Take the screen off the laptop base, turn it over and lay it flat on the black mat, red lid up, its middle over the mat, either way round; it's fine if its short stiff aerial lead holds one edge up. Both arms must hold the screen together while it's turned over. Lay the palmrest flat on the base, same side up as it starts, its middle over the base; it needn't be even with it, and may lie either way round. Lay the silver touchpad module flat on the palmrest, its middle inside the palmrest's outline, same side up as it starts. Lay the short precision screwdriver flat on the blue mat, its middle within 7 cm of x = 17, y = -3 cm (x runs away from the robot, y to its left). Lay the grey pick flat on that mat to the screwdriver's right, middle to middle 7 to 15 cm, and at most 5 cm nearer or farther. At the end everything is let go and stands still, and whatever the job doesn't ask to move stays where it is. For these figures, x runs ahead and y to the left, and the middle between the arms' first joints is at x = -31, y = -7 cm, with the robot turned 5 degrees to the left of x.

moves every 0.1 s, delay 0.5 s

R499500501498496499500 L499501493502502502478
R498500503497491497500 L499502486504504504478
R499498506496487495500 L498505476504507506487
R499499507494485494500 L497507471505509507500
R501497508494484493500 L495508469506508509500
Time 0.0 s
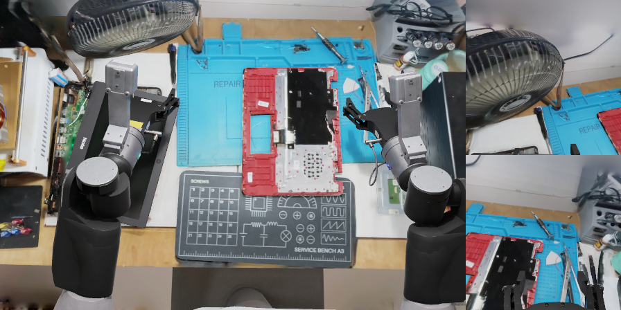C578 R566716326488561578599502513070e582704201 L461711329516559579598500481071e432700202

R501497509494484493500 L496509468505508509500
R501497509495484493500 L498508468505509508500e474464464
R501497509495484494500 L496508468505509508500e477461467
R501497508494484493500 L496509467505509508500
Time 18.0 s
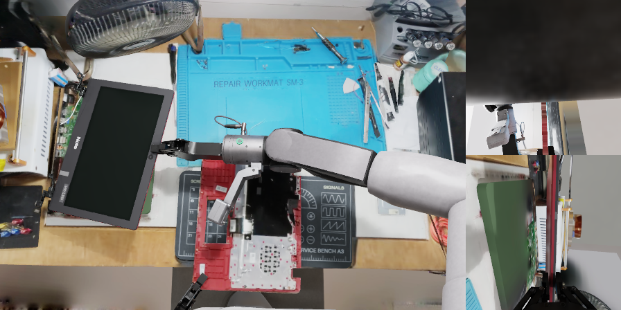C578 R459723302403522509479402505008e587667269 L486739240558504581498600497007e425668156

hold
R509491495
R518483490501500502494
R525479489501499502494 L498496501
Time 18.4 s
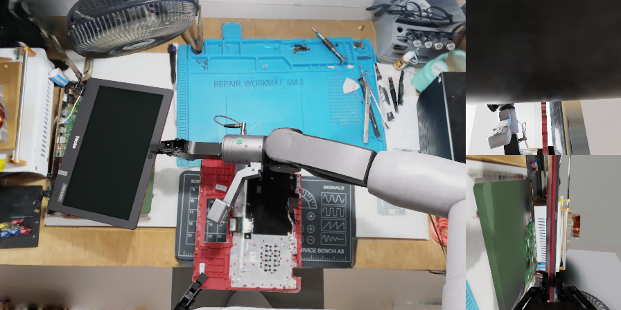C578 R459722302403521509479402505008e588666269 L486738240558503581498600498007e425668156

R526478488500499502494 L495493502
R525479488500499502494 L494493501
R528483490501499502494 L488493504
R532485491501499502494 L482492506
R529488493500499502494 L482493506
R530491495500499502494 L477496508
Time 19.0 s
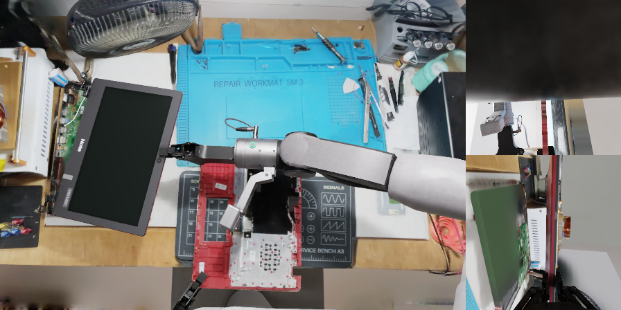C578 R467713298402518509483402504008e597663266 L485736241558502581499600498007e423667156

R533493496500499502494 L469498511
R532496498500500502494e523496482 L468499512
R531495498501500502494e521497481 L469500512
R533494497500500502494 L467499513e481494511
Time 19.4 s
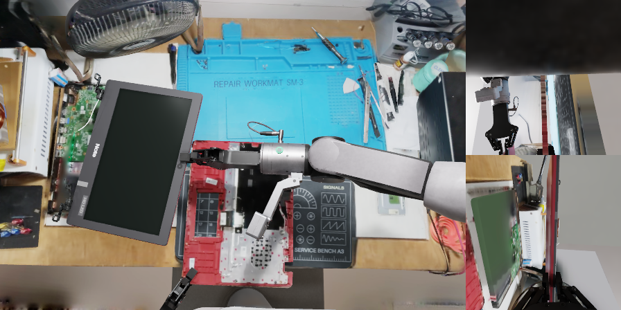C578 R478706294401514507486401503008e608658262 L479733244558502581499600498007e420664157

R532495497500499502494 L467499513500500502494e482494512
R532495498500499502494 L468500512
R534495498500500502494 L466500513
R533495498500500502494 L468500513
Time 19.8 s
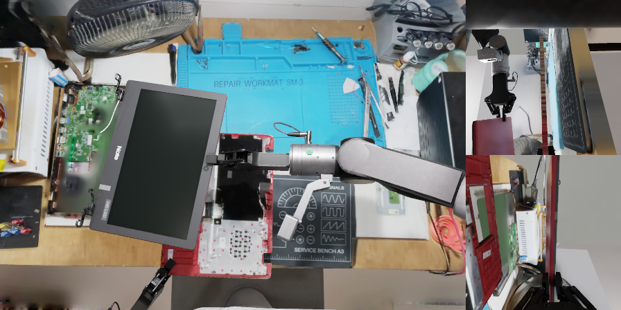C578 R490703292401510506490401501008e616655255 L467732249558503581499600497007e414662160

R531495497 L468500513500499501494
R531495498500499502494 L466501513
R527496498 L469501512
R520499499 L469502512
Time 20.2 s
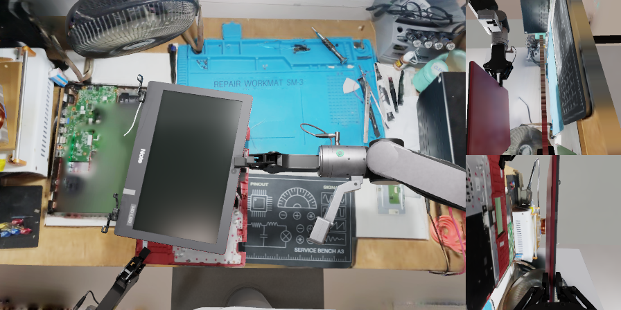C578 R503700291400506505494400501008e622652248 L454731254558503581498600497007e409661164

R515500499500500500494 L467502513
R511500498e504502492 L469501513
R508501498e503502493 L469501513
R506502499 L466501514
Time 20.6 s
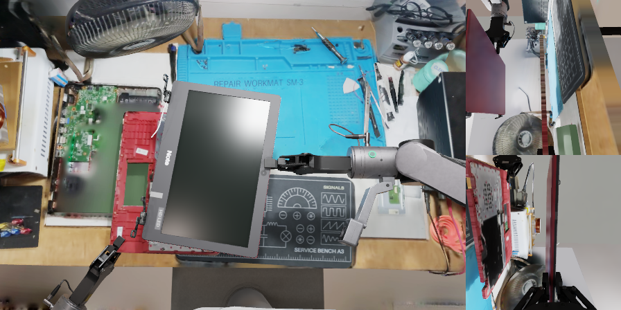C578 R515697289400503503497400500008e627649243 L442731260557503582498600497007e405661169

R504502498 L469501513499499501494
R505501498499500501494 L470502513
R506501497 L468504513499499501494
R507502497 L477507510498499503494
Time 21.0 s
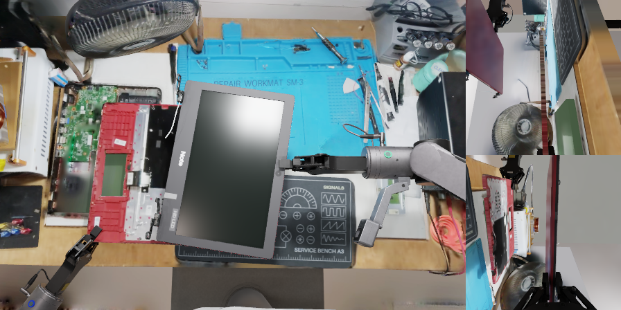C578 R519696289400502503498400499008e629648240 L431732265558503582498600497007e402662174

R507502497 L489510505497500503494
R506502497 L496509501497500502494
R506501497 L497506501
R507501497 L499506501494500504524e501494492
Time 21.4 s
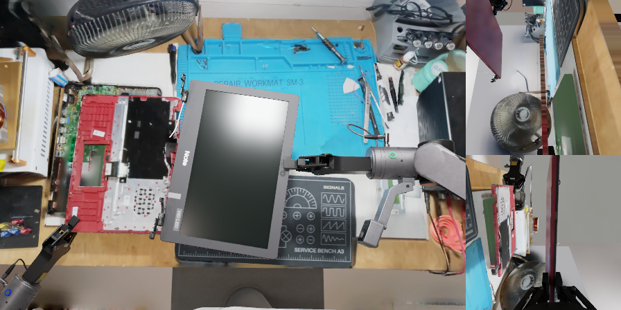C578 R521696289400501503499400500008e629648238 L418733270557505582498600496007e399663178

R507501497 L499507501489500507524e498483489
R506501497 L499505500486499509518
R506501498 L500507498484500510500
R506501498 L501506498485501510500
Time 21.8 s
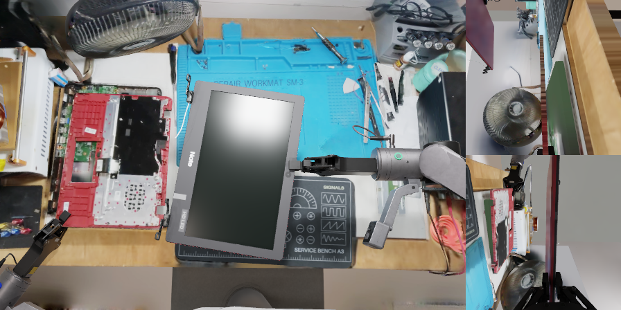C578 R523695288400501503499400500008e630647237 L416735272557509582495600493007e398663180

R507501498500500501494 L500507498485501510500
R507501498 L498505495489500508500
R506502498 L496503492494500505500
R507503497 L493505490497500502500
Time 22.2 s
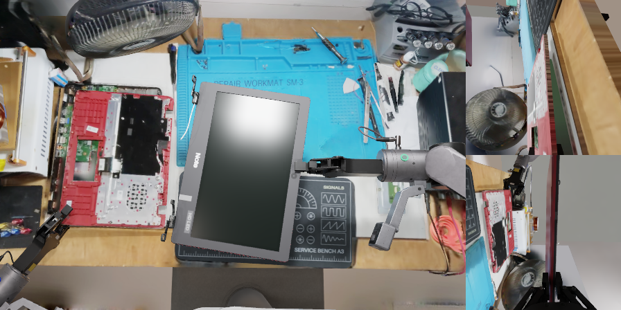C578 R526695287400501503499400500008e631647236 L416738273554530579483595475029e397656177

R507502497 L491505489
R507502497 L489505485
R507502497 L488505482e508503489
R506502498 L485503480e510503487
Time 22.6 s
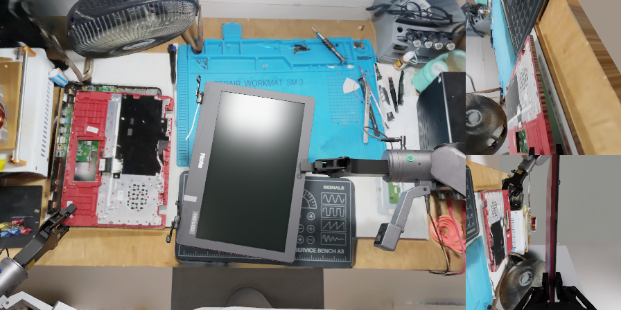C578 R528694287400500503500400499008e631646235 L416740272550547573473588462029e395648176

R506502498 L483500482
R504502498 L487492486
R503502499 L491486489
R502501498 L495485493e513497483
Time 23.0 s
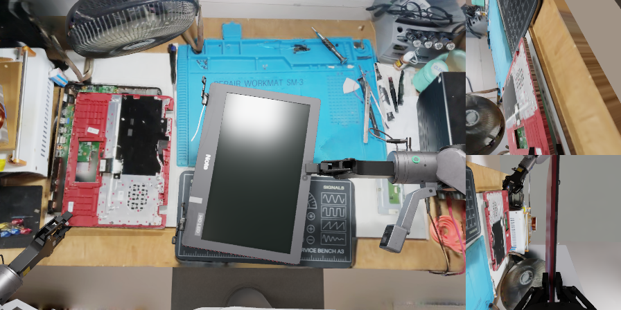C578 R530694286400500503500400499008e632646233 L414741266551548572472588461029e396647174

R502501498 L495489493e517504481
R501502498 L494492498
R501502498 L496494499
L497495497e512507490
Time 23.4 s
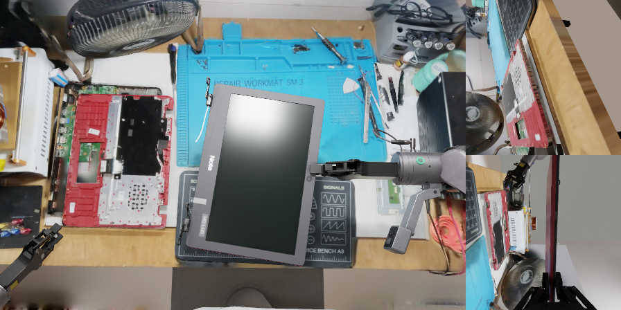C578 R532694286400500503500400499008e632645232 L409737262550547573473588462029e398646170

L497495496e515510488
L495493500
L497494499
L497496497e509505493
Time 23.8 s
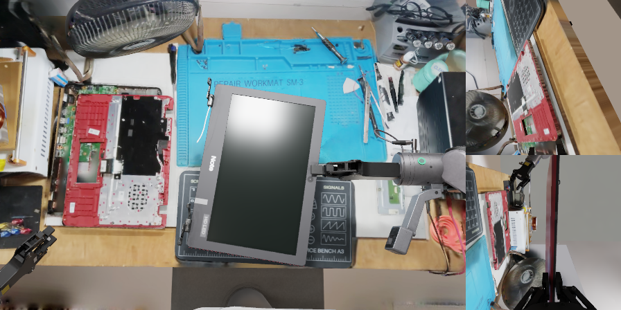C578 R532694286400500503500400500008e633645232 L409732261550547573473588462029e402647165

L497498497e510508493
L496499500
L497502499
L498503498
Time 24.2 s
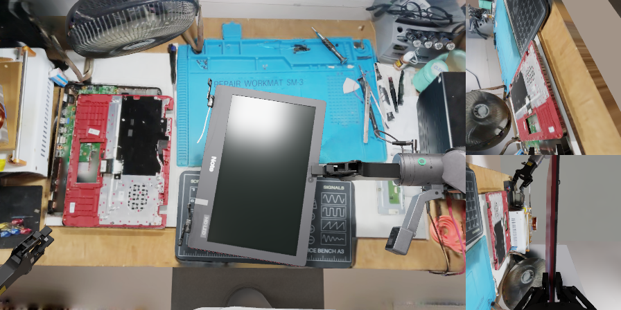C578 R532695286400500503499400500008e633645232 L408729261550547573473588462029e406649162

L498503498
L498502498
L499501499
hold
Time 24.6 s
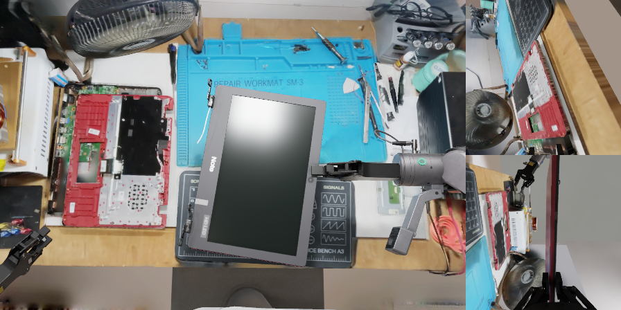C578 R532695286400500503500400500008e633645232 L408728260550547573473588462029e408650160

hold
hold
hold
L502500501e500501501
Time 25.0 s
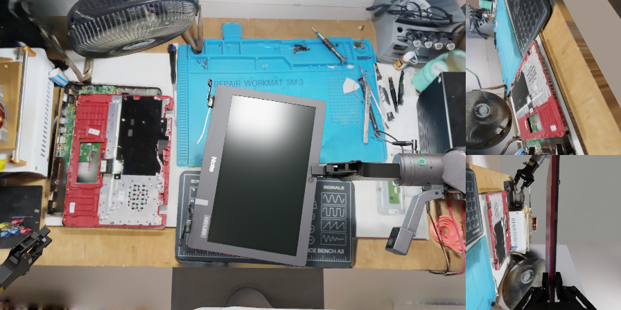C578 R532695286400500503500400500008e633645232 L408729260550548572472588461029e408650160

L508501506501501498500e499504503
L518499513503503495500e497510507
L528498519505505492500e495515510
L535497524507506491500e494519514
L542496528507508490500e492522518
L548492531508509488500e491524523
L554487533509511487500e490525527
L557484532509512487500e490525531
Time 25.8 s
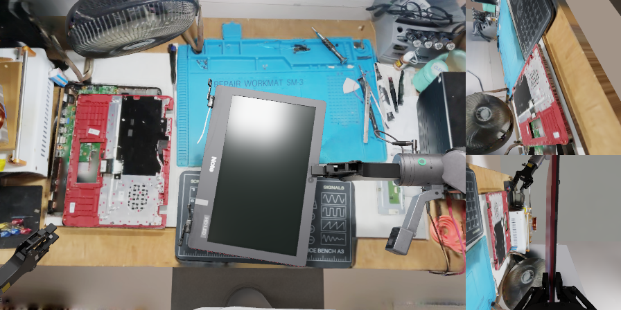C578 R532695286400500503500400500008e633645232 L414729264555543572476590464029e407654163

L557480530510514487500e489524535
L557477527510515488500e489522539
L556475523509516489500e489518541
L553473518508517490500e488513543
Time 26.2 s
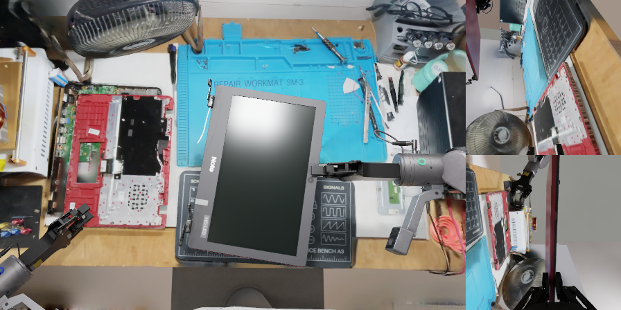C578 R532695286400500503500400500008e633645232 L433726275569525567488596476029e404662171

L548474514507518492500e488509545
L542474510507518494500e489504545
L536476506507517496500e489498543
L529479502506516498500e489493541
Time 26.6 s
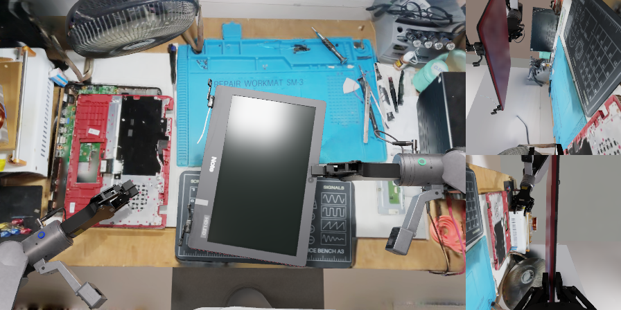C578 R532695286400500503500400500008e633645232 L457718284585504553503599489029e400671186

L521481501505515499500e489488539
L514483500504513500500e490485536
L508487499503512502500e490482531
L502489499502510503500e491480528
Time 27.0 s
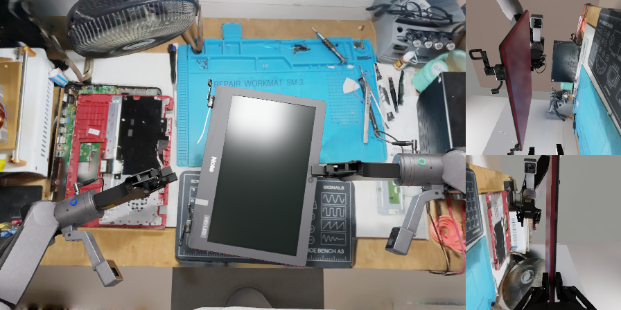C578 R532695286400500503500400500008e633645232 L475707287595491530511599496029e396673203

L496490500502508504500e492478523
L492491501501507504500e493478519
L490492501501506504500e494479516
L488493502501504504500e494480512
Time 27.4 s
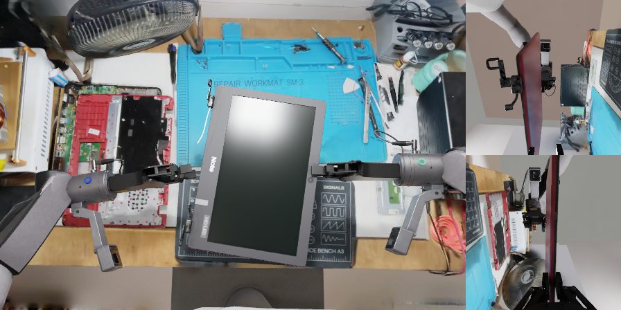C578 R532695286400500503500400500008e633645232 L482701286599489511511599499029e393668217

L487494502500502504500e495481508
L487494502500502503500e495483506
L488494502e497486504
L489496502500500502500e497489502
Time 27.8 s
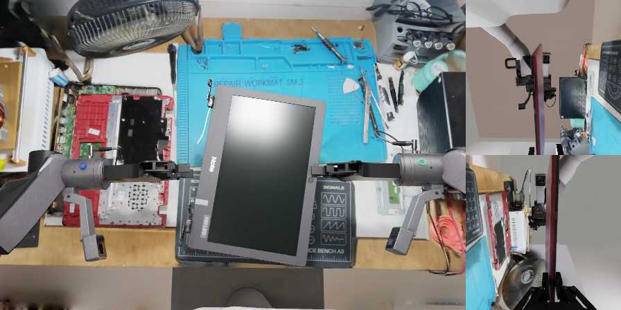C578 R532695286400500503500400500008e633645232 L479698286600494500506600500029e390660226

L492497501e497491500
L495497500e498494500
L498498500e499498500
hold
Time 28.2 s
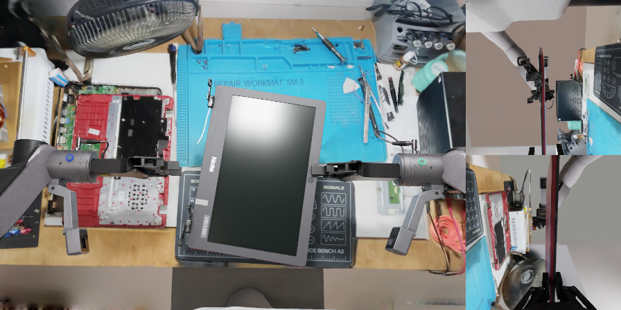C578 R532695286400500503500400500008e633645232 L475695287600498497502600500029e389653229

hold
hold
hold
hold
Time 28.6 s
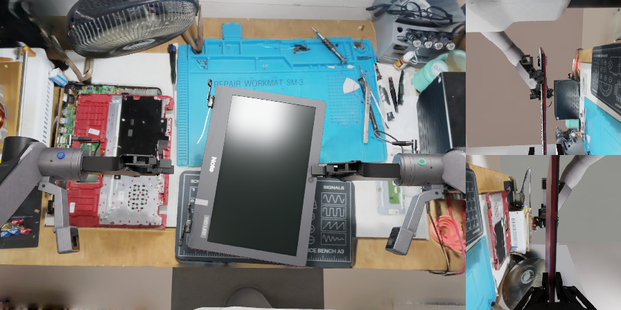C578 R532695286400500503500400500008e633645232 L472695287600500497500600500029e388651229

hold
L506500500
L512500500
L519500499
L522500499
L523499499
L523499499
L522499499
L520499499
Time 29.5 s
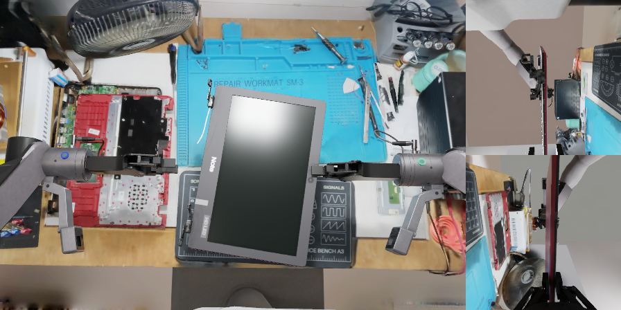C578 R532695286400500503500400500008e633645232 L476695288600500498500600500029e388651230

L514499500
L512499500
L511500500
L510499499
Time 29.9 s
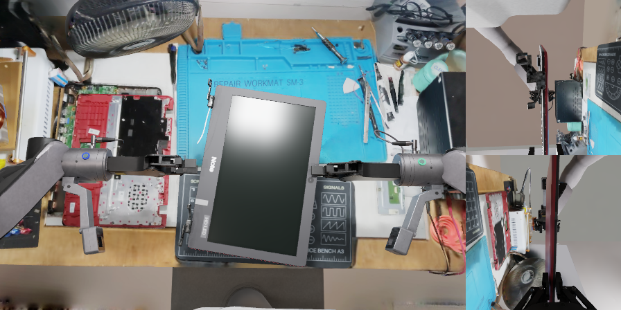C578 R532695286400500503500400500008e633645232 L485695287600500498500600500029e389653231

L509500500
L508500500
L508500499
L508500499
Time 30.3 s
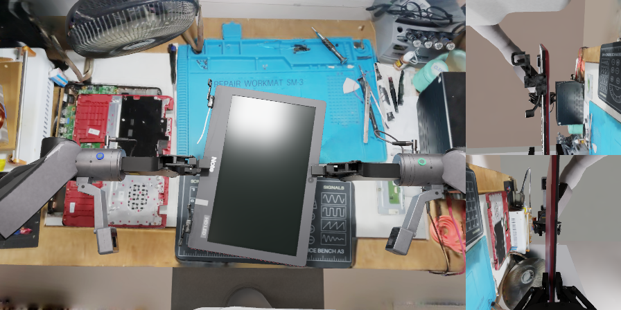C578 R532695286400500503500400500008e633645232 L490695287600499498501600500029e390655232

L507500499e501498505
L504500500500501500470e500497504
L502499500500501501470
L501499500500500500483
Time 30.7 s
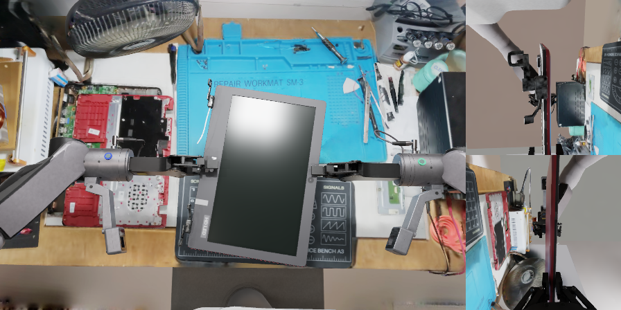C578 R532695286400500503500400500008e633645232 L493695287600499498501600500029e391655233

L500500500500500500493
L500500500500500500493
L500500500500500500493
hold
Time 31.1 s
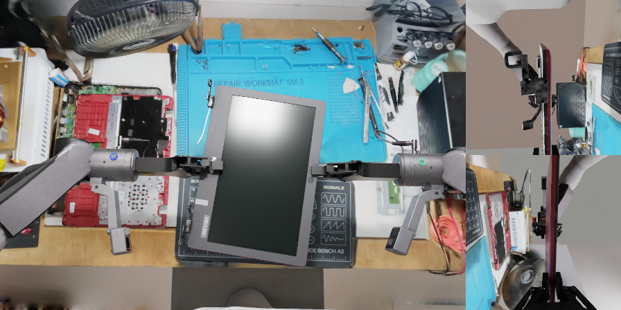C578 R532694286400500503500400500008e633645232 L495695287600499497501600500007e391655234

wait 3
R500500501495499500494 L500500500495500500493
R500500501490499500494 L500500500490500500493
R499500500483500500494 L500500500483500500493
R499500500477500500494 L500500500478500500493
R500500500471500500494 L500500500471500500493
R500500500465500500494 L500499500465501500493
R499499499463499500493 L500499499463501500493
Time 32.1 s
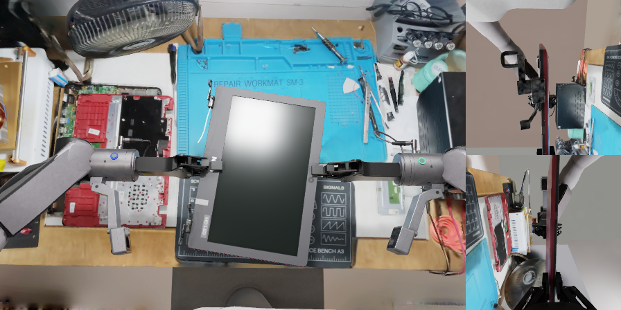C578 R532694286400500502500400507008e632645233 L495695287600499497500600492008e391655234

R499499499462499499494 L500499499461501500493
R499500498460498499493 L500499499458501500493e501477517
R500499498457498499493 L500498498454501499493e501477516
R500499497454498499493 L500498498451501499493e501480513
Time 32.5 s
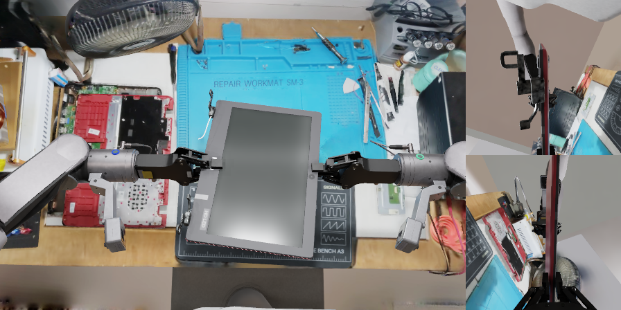C578 R532695286400500504502413550008e632644235 L495695287600500498499587451008e391653236

R501498497449498500493e493483513 L500497498448501499493e500484508
R501497496444498500493e498491504 L501497497446502498493e500488504
R501494494439498502493 L501495496447502497493
R501491493437498504492 L502493496452502497492
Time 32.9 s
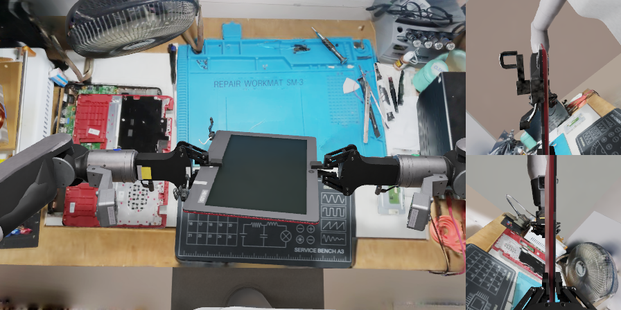C578 R532695287400500504504447585008e630638241 L495695287600500499499553415008e391647240

R501490493439498504492e508507486 L502494496460501498492
R501491495447499503492e510511482 L502496497462501499492
R500493497454500503493 L501497498461501499493
R500495499460500502493 L500498499461501500493
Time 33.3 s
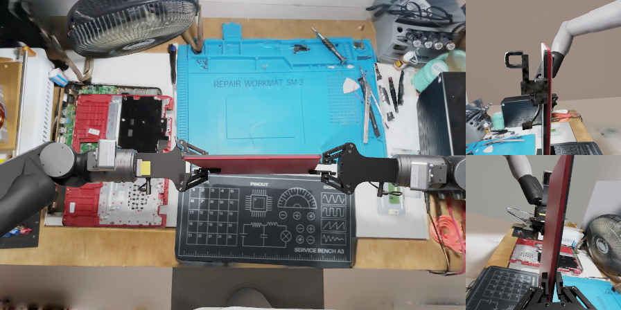C578 R532697288400504505505497600010e628635243 L494696288600501499499485401009e391642242

R499497499462500500494e505507490 L500499499462501500493
R500498500465500500494e506510487 L500499499465500500493
R500498500468500501494 L501500499468500500493e499502498
R500499500474500500494 L501500499474501500493e500504498
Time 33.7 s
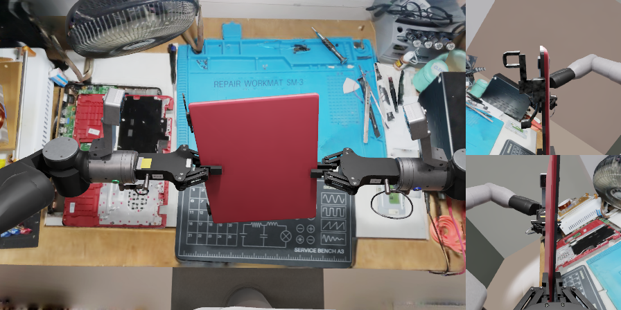C578 R532695286400501503503569572008e630636240 L495695287600500498498431428008e390640242

R500499500479500500494 L500500500479501499493
R500499500485500500494e502505495 L500500500485500499493
R500499500489500500494e502507494 L501499500489500500493
R501499500494500501494 L501499499495500500493
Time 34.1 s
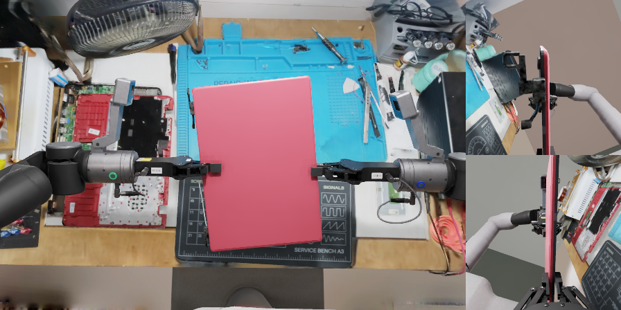C578 R532695286400500502501597526008e631638237 L495695287600500498500403474008e390639242

hold
hold
hold
hold
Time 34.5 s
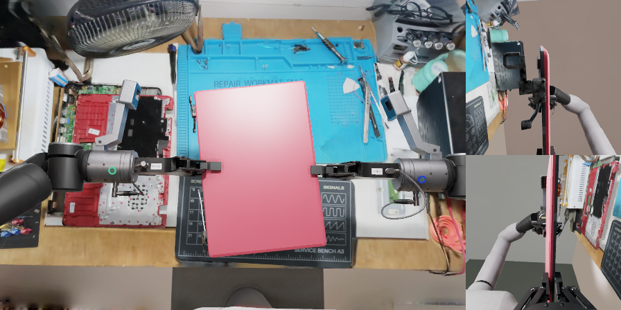C578 R532695286400501502501600501008e632639237 L495695287600500498500400499008e390640241

R500499500500500500525
R500499500500500500525
R500500500501500500519
L500498501
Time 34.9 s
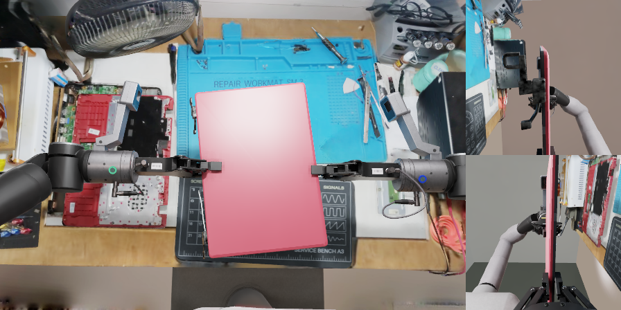C578 R532695286400500502500600500008e632639236 L495695287600500498500400500008e390640241

hold
hold
hold
hold
hold
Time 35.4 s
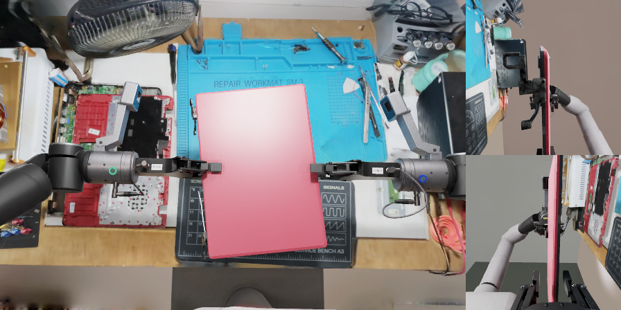C578 R532694286400500502500600500032e632639236 L495695286600500497500400499008e390640241

R509501500
R517500500
R526501503500501499500
R531502503500501498500
R528506506502503493539 L503512497499502502493
R523509508504505490539 L506523493499503504493
R517509508506506489526 L508533490499504506493
R513511507506506487507 L508537489500505507493
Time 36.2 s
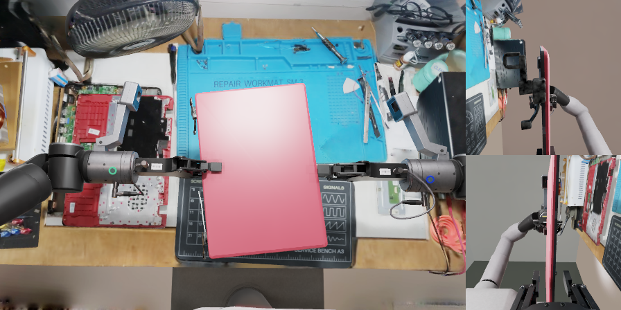C578 R538695285400500502500600501032e633639233 L495695287600500497500400499008e391640242

R509506505505504490500 L506530491500504505493
R509505507505504491500 L507529490499503505493
R511509508505505489500 L508534489499504506493
R508506506505504491500 L506529490499504505493
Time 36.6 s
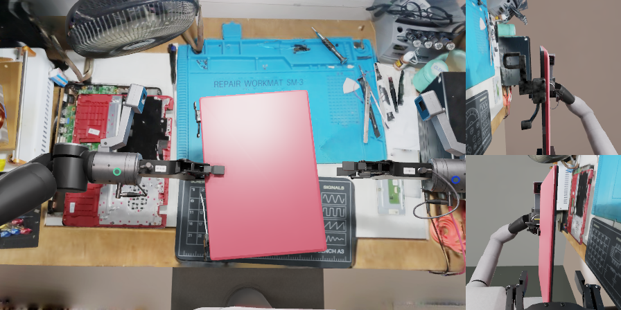C578 R548699287401514508514599504070e635637227 L497702285600504494504400500008e392641245

R508506506505504491500 L506529491500504506493
R510509507505505488500 L507534490500504507493
R509506506505504491500 L507529489499504505493e508514506
R509506507506504490500 L506528490499503504493e508515505
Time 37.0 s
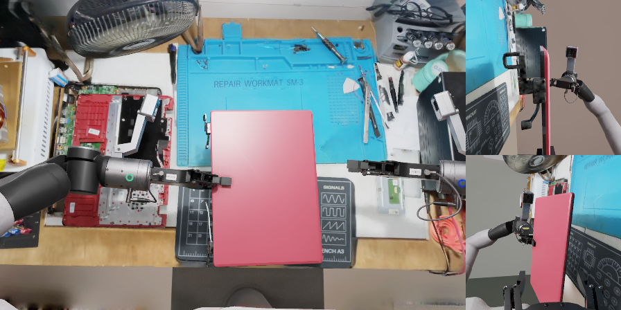C578 R552704290406530516532594509070e637635219 L499714281599511489511401500008e396645250

R513512508506506486500 L507531492500503505493
R513511509507506485500 L505528493500503504493
R513512509507506485500 L502521496
R512512509507506485500 L500513498
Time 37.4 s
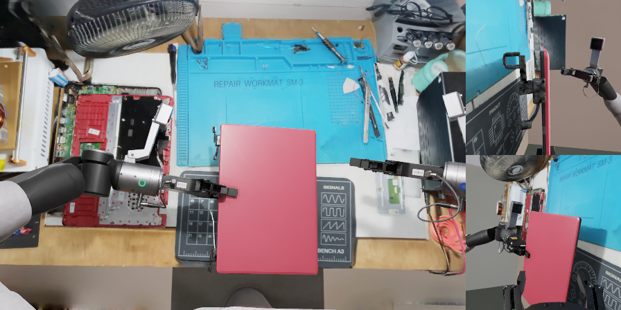C578 R556708292413542524546588512070e637635213 L502725277597519484519402499008e400649254

R513512508507506485500 L499509498
R512512506507506485500 L498508498502501505527
R512513505506506485500 L497508498503501511527
R512516499504505485500 L496507499504500514520
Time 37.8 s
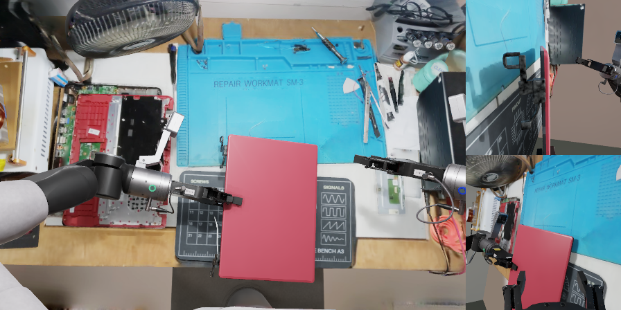C578 R563714295427559535566573514070e638635208 L504735276596522481522403499008e403654256

R513518495503505484500 L494507500505501514500
R512519492503505484500 L487503501503501510500
R511520490502505484500 L482499502502500506500
R511521489501505484500 L477496503501500504500
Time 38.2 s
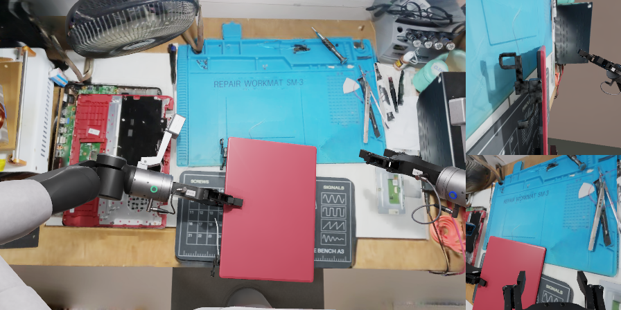C578 R569720299447570548583554513070e637635205 L503738275594530481529404496030e403653256

R511520489502504484500 L476493502
R509519489502503486500 L482485502e488492484
R506517489500503489500 L489481501e488492483
R504514490500502491500 L494481501
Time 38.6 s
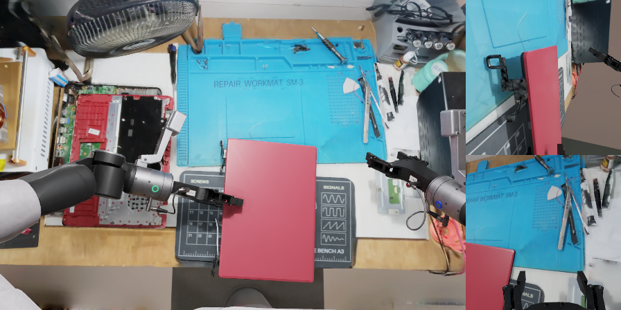C578 R577728298471578555595530506070e637635206 L499738276589542483541409492033e399648254

R500508494500500495500 L496491500
R500508491499500498500 L497494500
R503508490500501498500 L496494500
R503509488499501497500 L496494500
